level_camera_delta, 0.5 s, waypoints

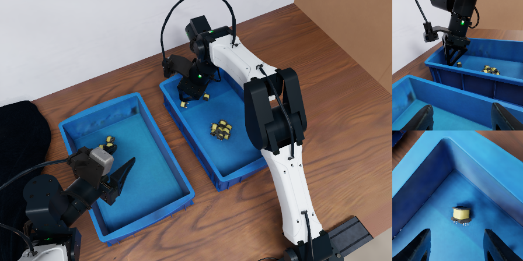R -32 754 601, -39 92 11, 36 4 93, 39. L -164 638 335, 57 13 81, 81 9 -58, 47. Camera 834, 0 85 53, 100 0 0

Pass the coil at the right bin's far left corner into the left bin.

R494507505503497499499 L529503533504525505499
